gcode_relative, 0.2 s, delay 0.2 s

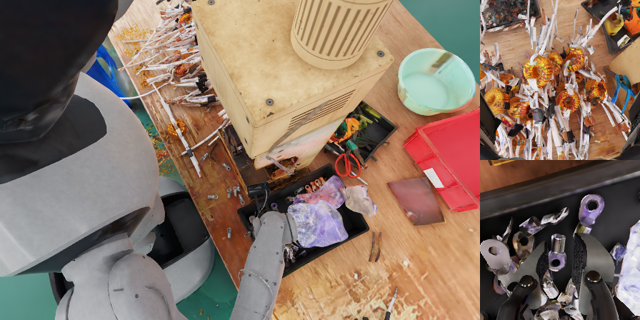R 330 -199 23, 16 22 -96, 96 -27 10, 22. L 461 347 411, 81 -22 -55, -26 -96 0, 121. Camera 180 -269 996, 16 29 -94, 88 -48 0

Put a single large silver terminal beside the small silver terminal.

T1 G91 G1 X0.0 Y0.0 Z0.0 A0.0 B0.0 C0.0 S0.0
